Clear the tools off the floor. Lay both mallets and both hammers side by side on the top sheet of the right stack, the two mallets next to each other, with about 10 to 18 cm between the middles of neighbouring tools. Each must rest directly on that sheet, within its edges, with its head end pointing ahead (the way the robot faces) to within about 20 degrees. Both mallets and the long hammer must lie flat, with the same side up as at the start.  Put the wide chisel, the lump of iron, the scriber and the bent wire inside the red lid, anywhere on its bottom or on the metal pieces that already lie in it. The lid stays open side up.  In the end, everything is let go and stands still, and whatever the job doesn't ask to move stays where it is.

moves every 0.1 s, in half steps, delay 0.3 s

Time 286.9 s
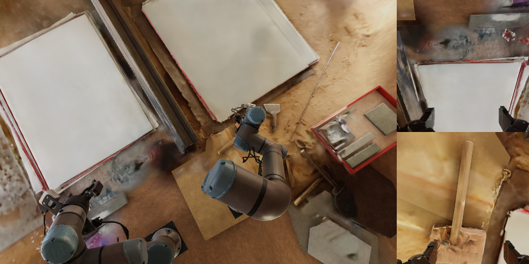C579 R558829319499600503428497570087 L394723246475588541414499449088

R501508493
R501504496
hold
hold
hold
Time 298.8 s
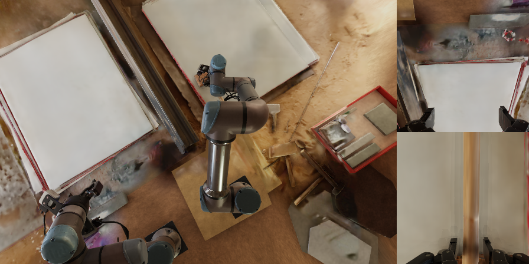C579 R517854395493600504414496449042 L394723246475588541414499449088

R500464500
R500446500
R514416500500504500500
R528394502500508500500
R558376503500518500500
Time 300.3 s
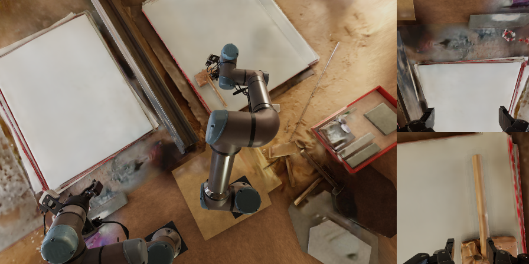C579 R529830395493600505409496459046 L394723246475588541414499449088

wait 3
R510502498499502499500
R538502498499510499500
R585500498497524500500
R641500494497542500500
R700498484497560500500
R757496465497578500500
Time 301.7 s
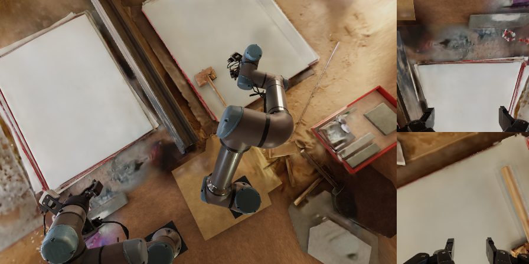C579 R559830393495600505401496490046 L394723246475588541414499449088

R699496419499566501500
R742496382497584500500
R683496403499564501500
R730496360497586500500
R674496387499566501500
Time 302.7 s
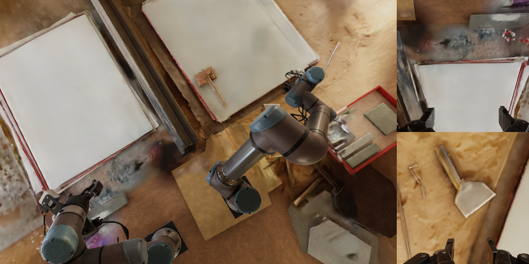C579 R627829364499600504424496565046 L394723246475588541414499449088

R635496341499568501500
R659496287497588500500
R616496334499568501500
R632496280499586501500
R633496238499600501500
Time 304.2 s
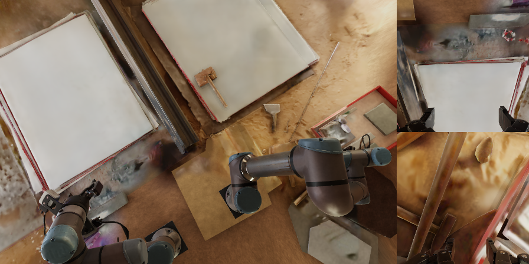C579 R684828271500600501542499591046 L394723246475588541414499449088

R499498414499532501500
R497498451500518500500
R497498475500510500500
R497498489
R497498494
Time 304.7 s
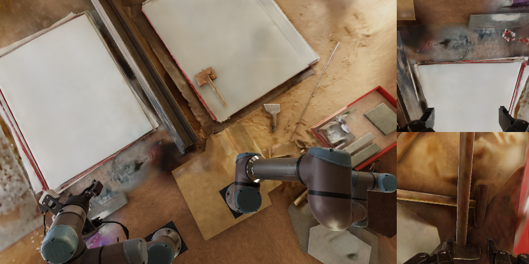C579 R686828246500600500568500573046 L394723246475588541414499449088

hold
hold
hold
hold
hold
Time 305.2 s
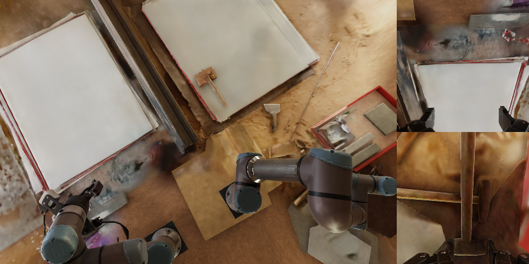C579 R685828244500600500570500571046 L394723246475588541414499449088

hold
R500512500
R500524500
R500526500
R499534499
R498540496
R498534496
R498538496
R497540497
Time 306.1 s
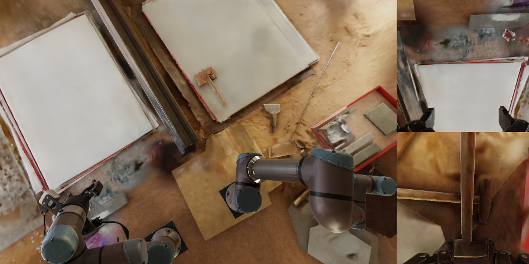C579 R685830244500600500570500571046 L394723246475588541414499449088

R497534497
R499538499
R499540499
R499534499
R499538499
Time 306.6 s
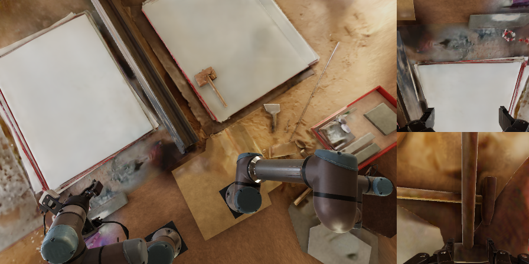C579 R685835243500600500570500571046 L394723246475588541414499449088

R499540499
R499534499
R499536499
R500538500
R500538500
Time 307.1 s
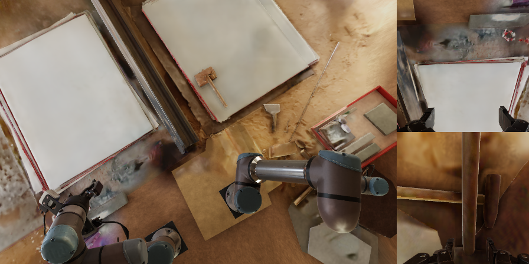C579 R685841243500600500570500571046 L394723246475588541414499449088

R499536501
R499530501
R497524500
R497516500
R497510500
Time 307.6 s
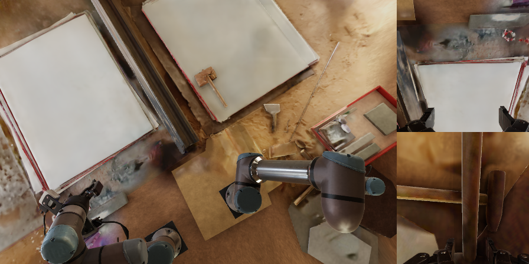C579 R685846243500600500570500571046 L394723246475588541414499449088

R500506500500502500460
R500504500500502500460
R500502500500502500460
hold
R500498500500500500462
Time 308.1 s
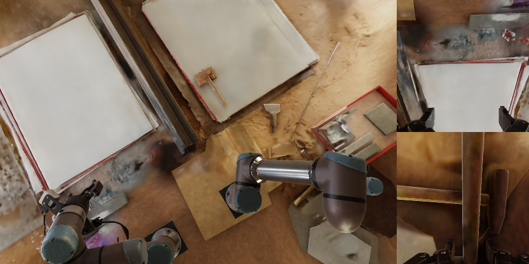C579 R685848243500600500570500571046 L394723246475588541414499449088

R500498500500500500476
R500496500500500500478
R500496500500500500478
R500488500500500500478
R500480500
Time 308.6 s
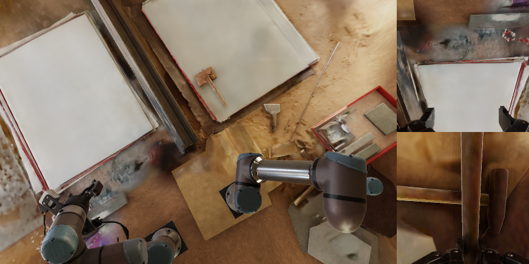C579 R685848243500600500571500570021 L394723246475588541414499449088

R500458500
R501438499
R506414514500494500490
R513396529500488500490
R526382563500474497490
R535376591501462496490
R539372604501456496490
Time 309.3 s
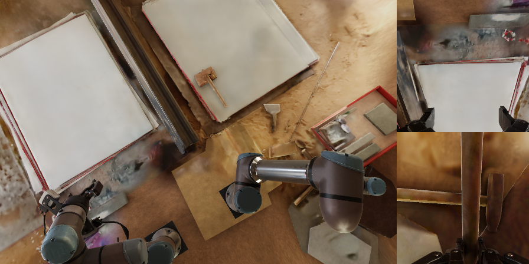C579 R684842244499600500571500571021 L394723246475588541414499449088

R541370608503454497490
R539370607503456497490
R538368605503456497490
R529398580500468497490
R520428555500478497490
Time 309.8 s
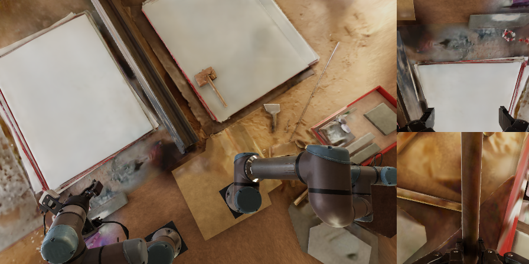C579 R689824256500600501557499582021 L394723246475588541414499449088

R512456531500488497490
R507474515500494497490
R504484507
R504488504
R504492501
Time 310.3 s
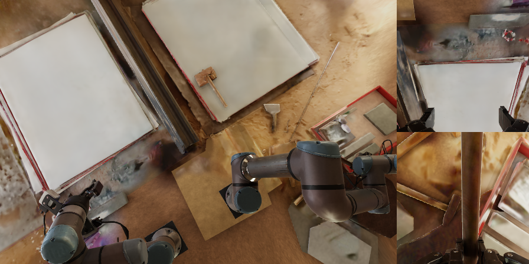C579 R693812267501600502544498590021 L394723246475588541414499449088

R503494500
hold
hold
hold
hold
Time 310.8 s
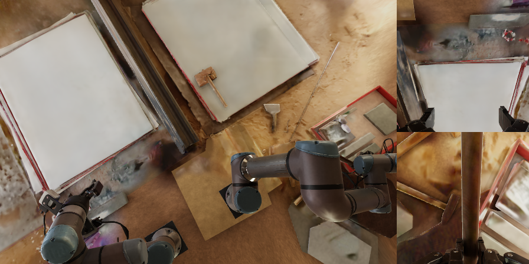C579 R693810268502600502543498590021 L394723246475588541414499449088

hold
R500504511501496501490
R508508546500482500490
R518514603501460499490
R524522678503436497490
R521532754504410496490
R514528720503422497490
R496536777504404496490
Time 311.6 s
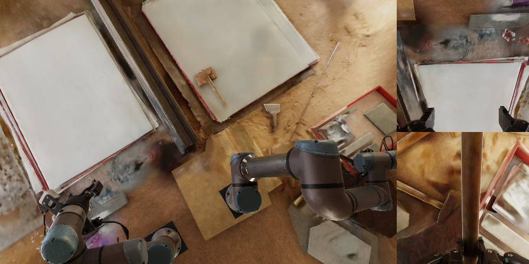C579 R694810272502600502536498593021 L394723246475588541414499449088

R490530711503428497490
R463542780506406497490
R464534717504428498490
R428548796506402497490
R437540732504424496490
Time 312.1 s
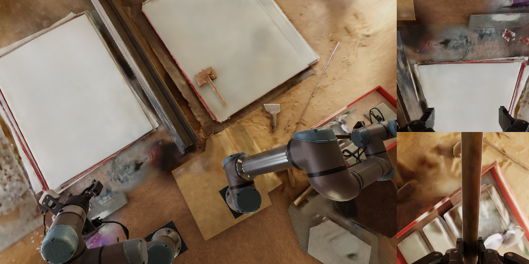C579 R696814308503600505494496600021 L394723246475588541414499449088

R386556808506396494490
R404546740504420496490
R342564811506394494490
R369552740504418496490
R397540678504438498490
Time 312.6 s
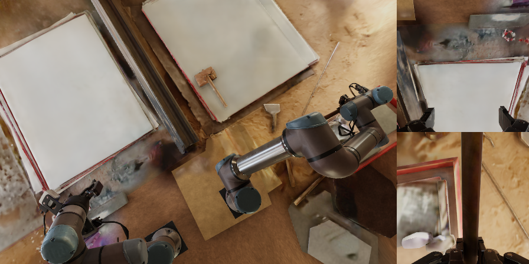C579 R687820347502600508450494587021 L394723246475588541414499449088

R336556728506418497490
R367544677506436497490
R281568750507404496490
R320554696506424497490
R358542646506442497490
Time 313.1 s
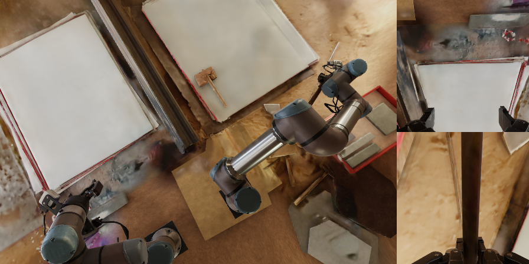C579 R669827382500599511419494558021 L394723246475588541414499449088

R294558679506424497490
R337546637506442497490
R251568683507416496490
R298554639506434497490
R237568661507416496490
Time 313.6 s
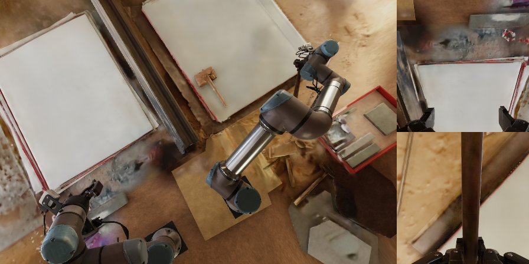C579 R643835411497599514403494523021 L394723246475588541414499449088

R294554618506436497490
R250562624507426496490
R308548588504444498490
R286554586506440497490
R291552575506442497490
